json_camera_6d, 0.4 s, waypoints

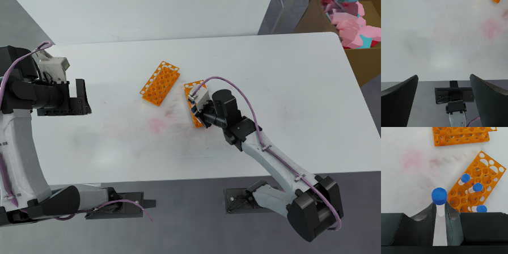R 24 -52 746, -65 -31 70, 60 -77 21, 13. L -366 -55 606, -1 -12 99, 100 -2 1, 87. Camera 852, -2 -36 -93
{"right": {"position": [0.024, -0.052, 0.746], "rotation": [-0.470, -0.558, -0.684, 0.601, -0.770, 0.214], "gripper": 0.013}, "left": {"position": [-0.366, -0.055, 0.606], "rotation": [-0.015, -0.992, -0.125, 1.000, -0.016, 0.006], "gripper": 0.087}}

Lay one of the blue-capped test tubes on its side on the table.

{"right": {"position": [-0.012, -0.023, 0.778], "rotation": [-0.824, -0.401, -0.400, 0.365, -0.916, 0.166], "gripper": 0.000}, "left": {"position": [-0.366, -0.055, 0.606], "rotation": [-0.015, -0.992, -0.126, 1.000, -0.016, 0.006], "gripper": 0.087}}
